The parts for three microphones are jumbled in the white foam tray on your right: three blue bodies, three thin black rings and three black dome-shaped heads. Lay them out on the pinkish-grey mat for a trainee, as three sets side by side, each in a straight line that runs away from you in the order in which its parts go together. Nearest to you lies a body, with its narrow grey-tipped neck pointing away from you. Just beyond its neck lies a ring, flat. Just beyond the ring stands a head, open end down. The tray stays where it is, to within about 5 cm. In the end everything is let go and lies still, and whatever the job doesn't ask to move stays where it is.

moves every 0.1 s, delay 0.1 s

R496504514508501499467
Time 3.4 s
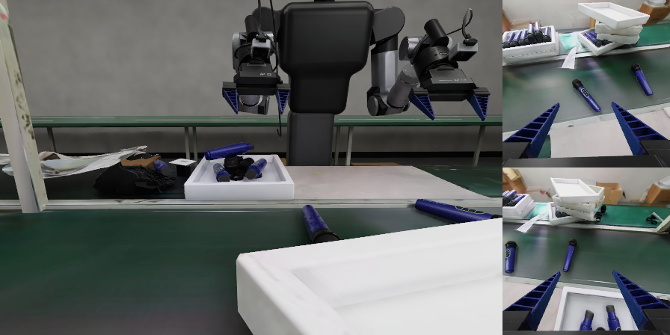C515 R505508401509558419401498488104e499504506 L617512399488560421401499515104e630506505

R492508529516503499467
R493502518509502500480e476494491
R495503518509502500500e471492494
R492511530515503500500
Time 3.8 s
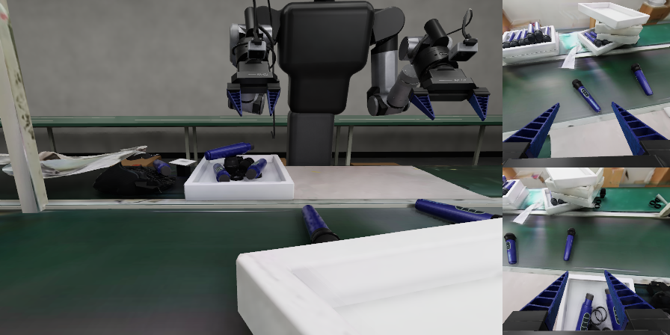C515 R502511410507570429400501491071e493503502 L617512399488560421401499515104e630506505

R495505520510501500500
R494505519510502500500e438473497
R491510528515504500500e417456496
R490509522512501503500
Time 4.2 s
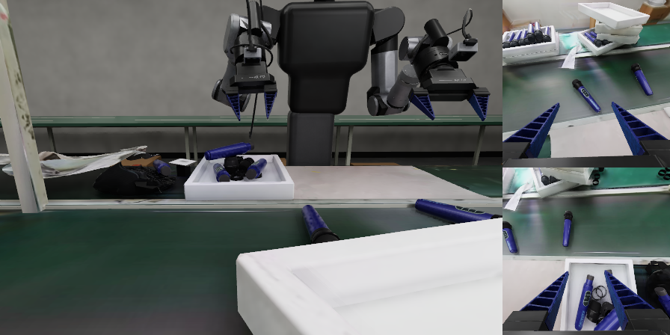C515 R500514420506582443400505496071e478496500 L617512399488560421401499515104e630506505

R492508521511501502500
R493511529515503500500e465467495
R492508520511503501500e471470496
R493507517509502502500
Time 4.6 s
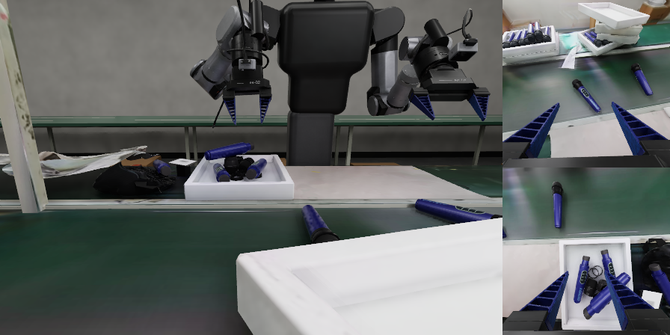C515 R497518430503591459400504500071e461483498 L617512399488560421401499515104e630506505

R495509522511502501500
R494509521511503501500e486481497
R495505512507502501500e486481497
R496504510506501501500
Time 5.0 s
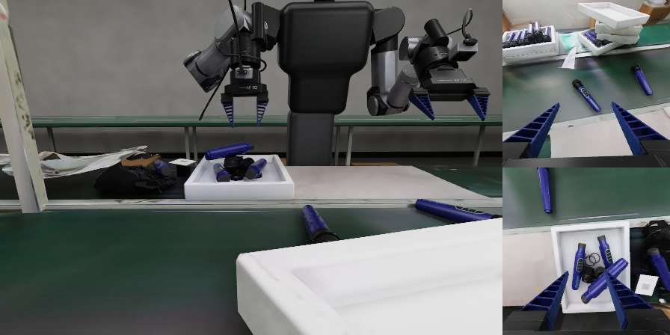C515 R495521438501596472400502504071e455476497 L617512399488560421401499515104e630506505

R497505511506501501500
R497505510506502501500e491484498
R497503508505501500500e488479498
R496502506503501501500
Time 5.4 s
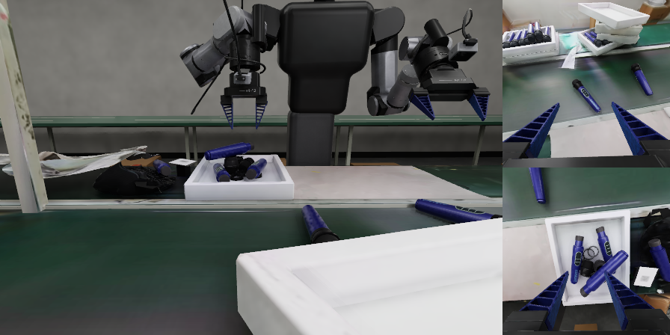C515 R494523442500598480400501506071e452472496 L617512399488560421401499515104e630506505

R498503506503501500500
R498503506503500500500e492483498
R498503506503501501500e490478497
R497502506503501501500
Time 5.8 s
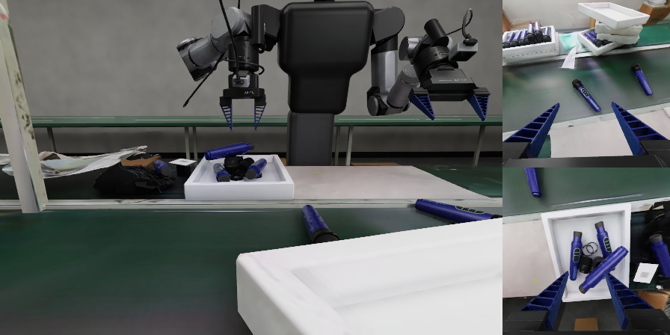C515 R493524444500599484400501507071e450466495 L617512399488560421401499515104e630506505

R499501504
Re496489498
Re496489498
hold
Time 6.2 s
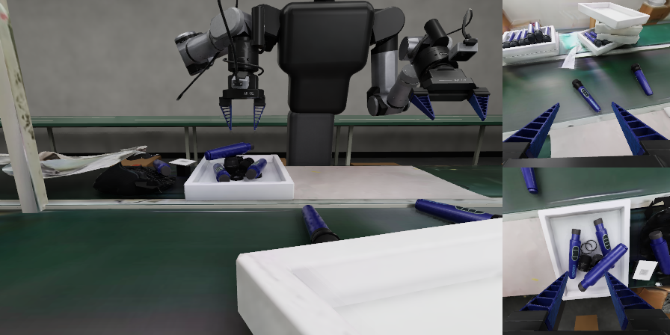C515 R493524445499599486400500508071e448462495 L617512399488560421401499515104e630506505

hold
hold
R500502501500507504481
R501503501499514508481
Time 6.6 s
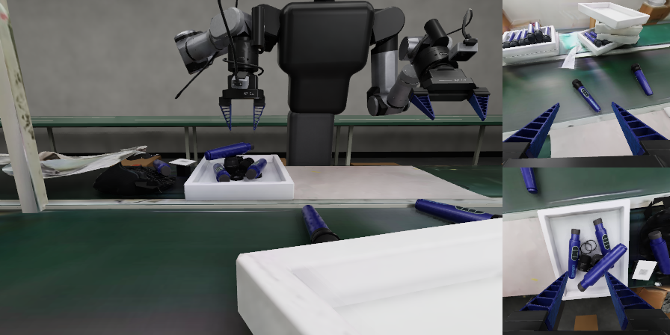C515 R492524445497599486401499511067e448461494 L617512399488560421401499515104e630506505

R504504507498514509490e507501481
R503504512497514509500e505497484
R500504515497514510500
R501505515496514509500
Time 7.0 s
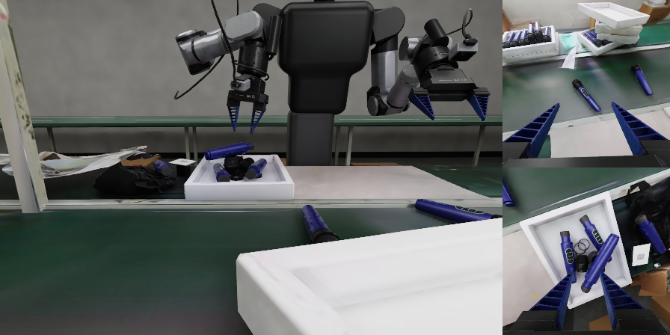C515 R492526448481597485407487534053e451462487 L617512399488560421401499515104e630506505

R502505514495513509500
R499504514495513510500e508475469
R499502508497506506500e505479477
R499502507498505505500
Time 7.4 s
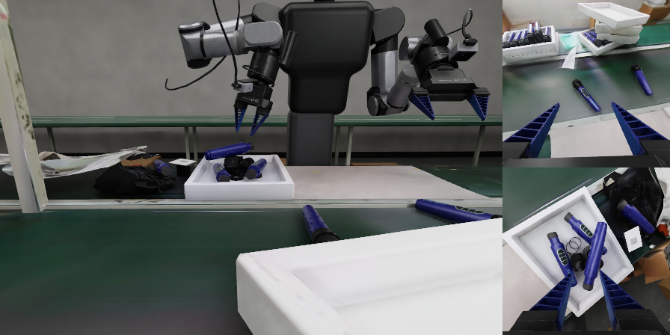C515 R493528454467593484418480553053e454458478 L617512399488560421401499515104e630506505

R499502509496509506500
R501503508496507506500e513489478
R500501504498503504500
R500502504499502503500
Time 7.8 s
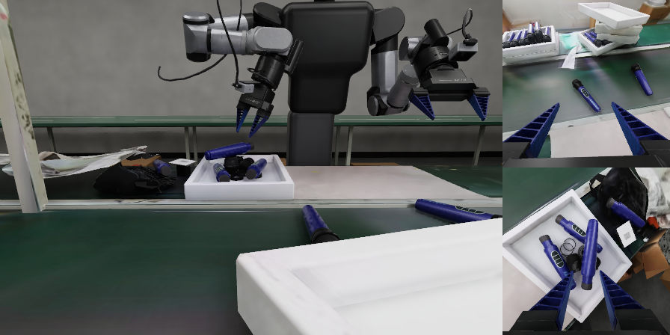C515 R492529457458589483426477563053e458454471 L617512399488560421401499515104e630506505

R499504504497505503500
R499504504497505504500
R499503504497505504500e513493484
R500503504497504504500
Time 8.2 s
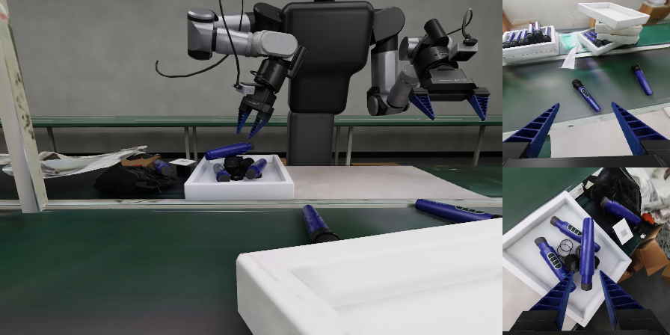C515 R492530459453587483432476569053e461453466 L617512399488560421401499515104e630506505

R500502502
hold
hold
hold
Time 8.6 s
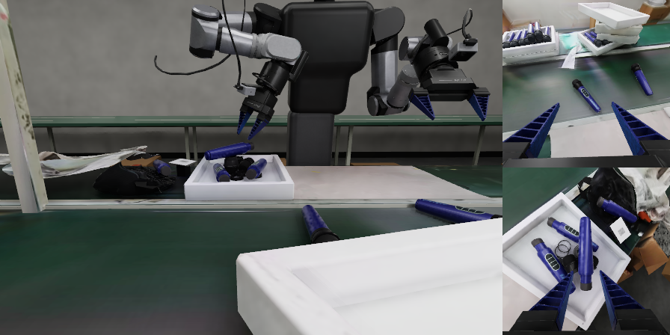C515 R492531460450585483434476571053e464452464 L617512399488560421401499515104e630506505

R494510496500501499500
R489518494
R487518497502502500500
R490515499e498490499
R492513499e501488496
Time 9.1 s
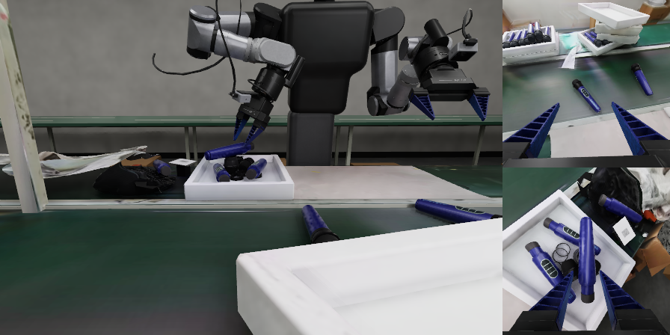C515 R489537458451586484435476572053e461452466 L617512399488560421401499515104e630506505

R493509498
R495508498
R496507499
R496506501e501493497
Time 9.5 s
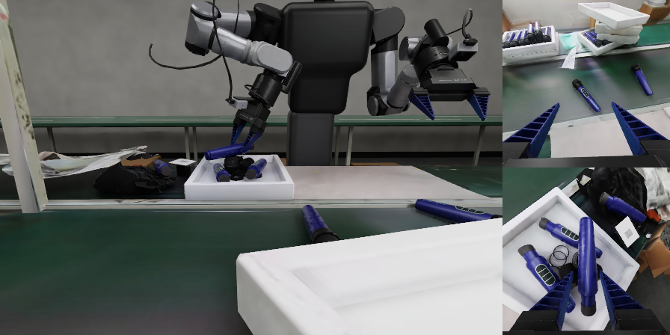C515 R486541456451586484435476572053e462449465 L617512399488560421401499515104e630506505

R497506501e502492496
R496505499
R497505499
R499503500
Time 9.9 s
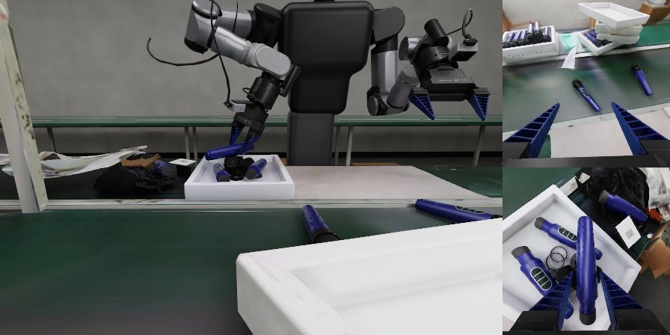C515 R485543456451586485435475572053e462448464 L617512399488560421401499515104e630506505

R499502501
hold
hold
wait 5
R500500500500500500460
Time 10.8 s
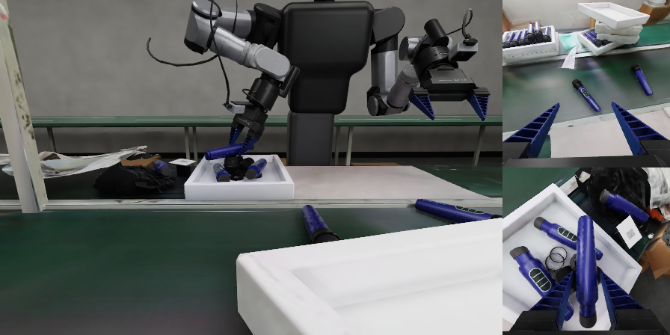C515 R485544456451586485435475572053e462448464 L617512399488560421401499515104e630506505

R500500500500500500460
R500500500500500500462
R500500500500500500465
R500500500500500500465
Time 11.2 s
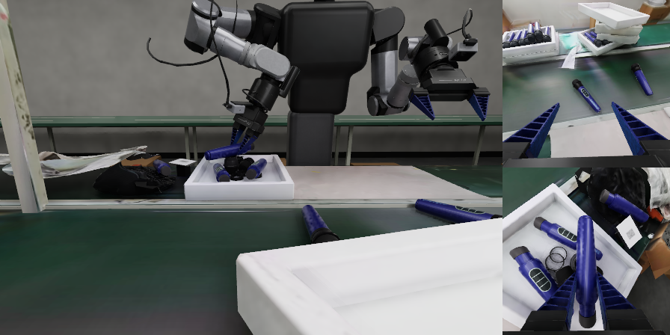C515 R485544456451586485435475572036e462448464 L617512399488560421401499515104e630506505

R500500500500500500465
R500493500499501499490
R501486500499502498490
R506479500498509495490
R510475499496515493490
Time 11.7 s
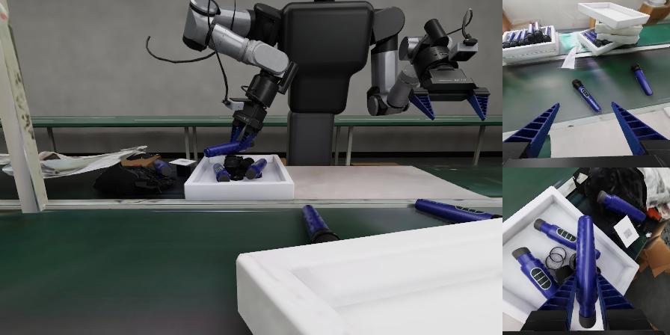C515 R485540457452587486437477575036e460446465 L617512399488560421401499515104e630506505

R518479498495517492490
R525484498496517492490
R528490499497517492490e506492493
R529494499497517492490e508495491
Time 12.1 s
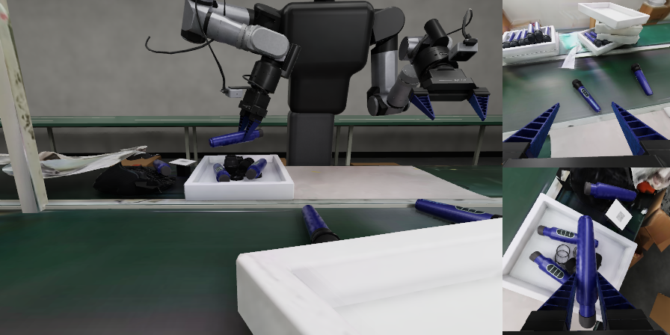C515 R492533458459591494457487589036e459441466 L617512399488560421401499515104e630506505

R529497500497518493490
R530498500498518494490
R530500500499518494490
R529501500499518494490
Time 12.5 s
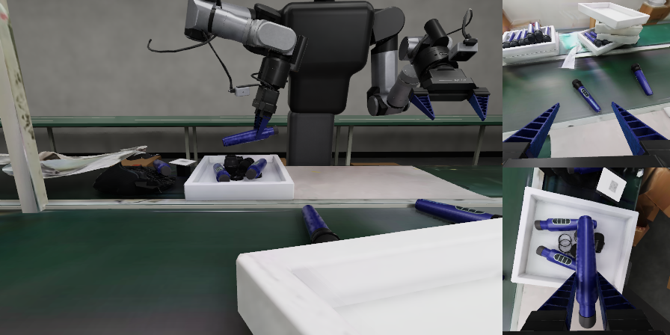C515 R503532458467594501481493598036e462441463 L617512399488560421401499515104e630506505

R529503501500519494490
R529503502500519495490
R529504502500519496490
R529504502501518495490
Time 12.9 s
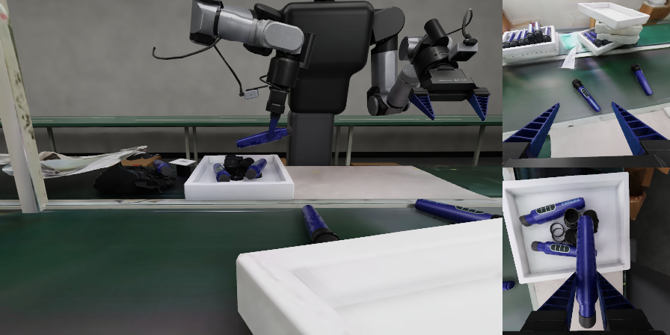C515 R515533459475596508509494599036e466445460 L617512399488560421401499515104e630506505

R529505502502518495490
R529505502502519496490
R529506503502519497490
R529506502503519497490
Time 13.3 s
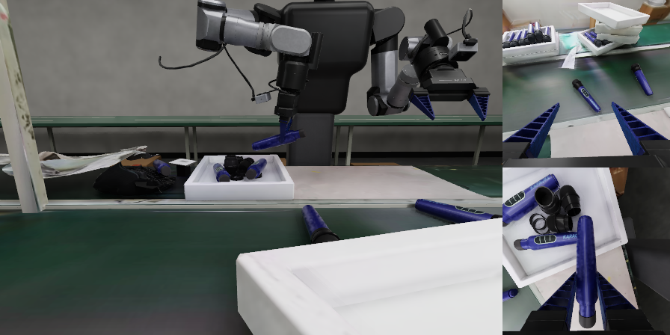C515 R526536460484597516536491593036e471449457 L617512399488560421401499515104e630506505

R529506503503519498490
R528506502503519498490
R528507503504519498490e512520499
R528507502505519498490e513521500
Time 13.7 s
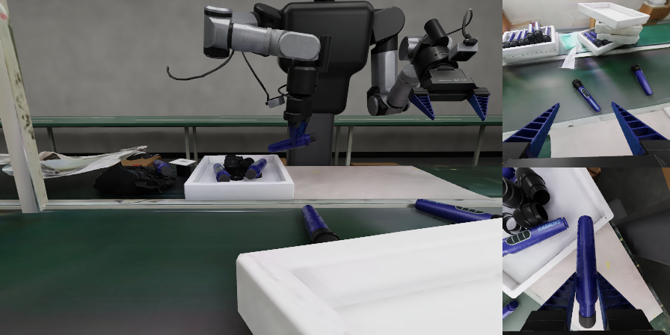C515 R537539461492597523561486578036e476455456 L617512399488560421401499515104e630506505

R528508503505519499490
R528508502505519499490
R528509503506519499490
R527510503506519500490
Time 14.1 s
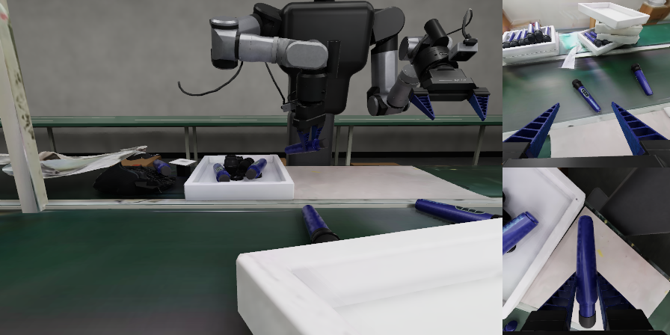C515 R548542462501595531580480557036e481462455 L617512399488560421401499515104e630506505

R526511503507518501490
R526512502507518501490
R525514502507519501490e516524507
R523516503508518501490e515526510
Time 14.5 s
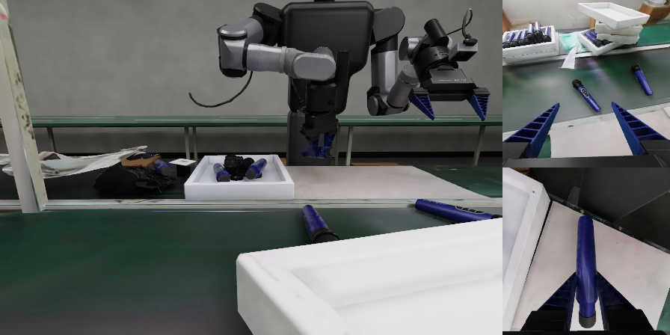C515 R558548462509592538592478531036e487468456 L617512399488560421401499515104e630506505

R513510502505511500490
R507511500504509501490
R506514500505511501490
R506515502506511501490
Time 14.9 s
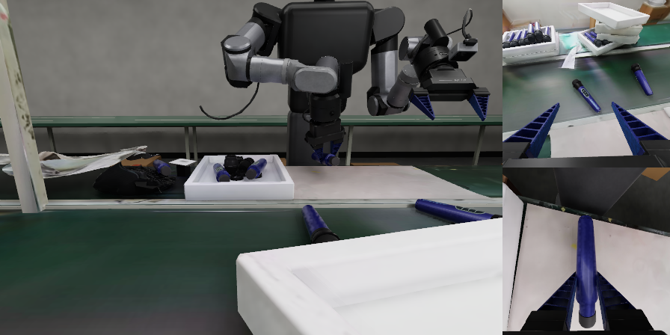C515 R563553463515589543597478513036e491475459 L617512399488560421401499515104e630506505

R504507502504507501490e505513508
R504505501502503500490e505512508
R504506501502503499490
R502507501
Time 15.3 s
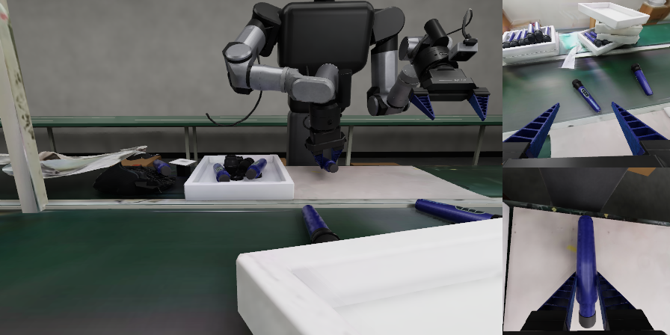C515 R563558463518587546598479503036e492479462 L617512399488560421401499515104e630506505

R503506500501502500490
R503505501
R502505501501501500490e504510507
R502505501501502500490e505511509
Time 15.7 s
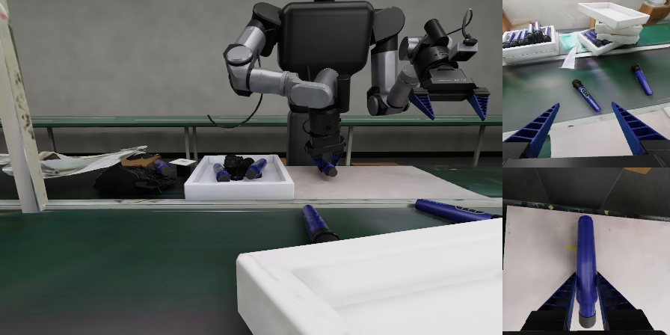C515 R563561463518587546598479500036e493481463 L617512399488560421401499515104e630506505

R503503502
R502501501
R503499500
R503499500
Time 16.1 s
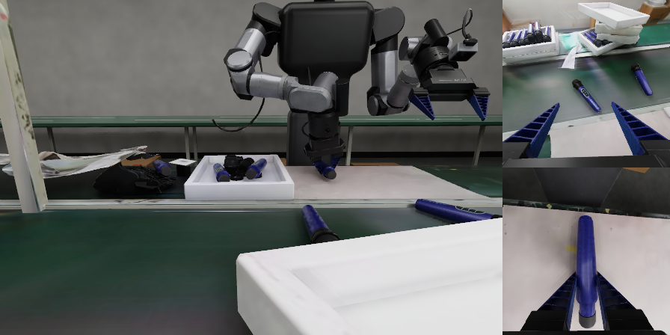C515 R563562463519587546598479498036e493483465 L617512399488560421401499515104e630506505

R503499500
R503498500
R503498500
R503498500
R503498500
R503498500
R502499500
hold
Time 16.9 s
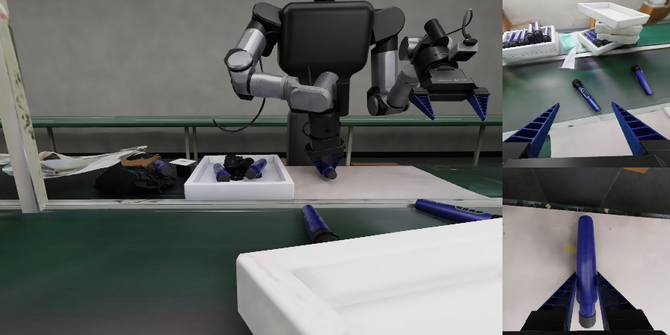C515 R564562463519586547598479498036e494483465 L617512399488560421401499515104e630506505

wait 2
R500499500501500500516
R500499500501500500516
R499493499500500500513
R498487498
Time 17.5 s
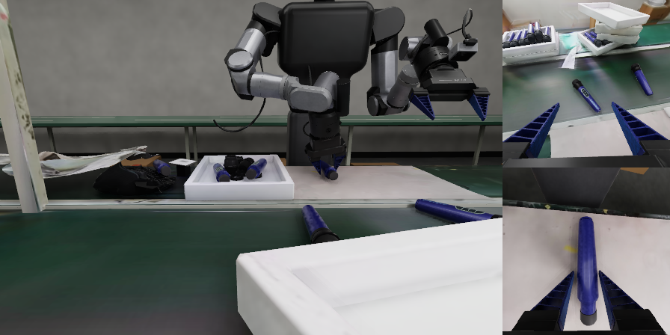C515 R564561463519586547598479498050e494483465 L617512399488560421401499515104e630506505

R491478493e492499502
R484472490e488497501
R477476488
R471482488
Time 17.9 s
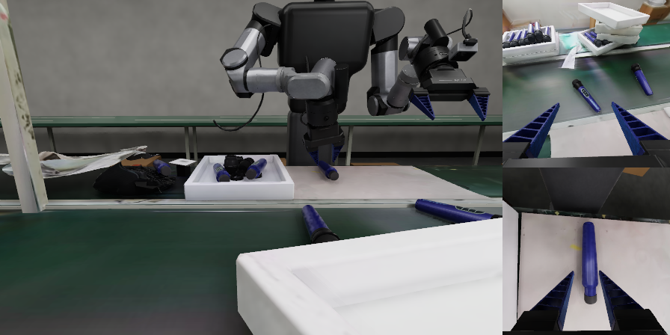C515 R560552461519586547598479499051e490482465 L617512399488560421401499515104e630506505

R471486487
R470489488500499500500
R467491488500497500500
R467492488500497500500
